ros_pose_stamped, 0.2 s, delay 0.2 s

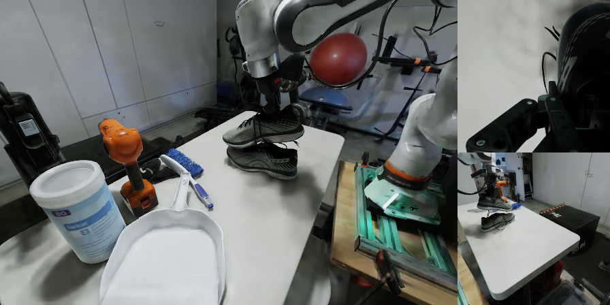R 442 136 202, -27 -31 -91, -17 95 -27, 18. Camera 299 748 451, 39 -74 -55, -87 -49 3
pose: {position: {x: 0.4415, y: 0.1357, z: 0.2015}, orientation: {x: 0.064, y: -0.976, z: 0.148, w: 0.146}}
gripper: {position: 0.0179}

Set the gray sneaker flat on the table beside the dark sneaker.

pose: {position: {x: 0.4430, y: 0.1398, z: 0.2168}, orientation: {x: 0.065, y: -0.975, z: 0.146, w: 0.156}}
gripper: {position: 0.0004}
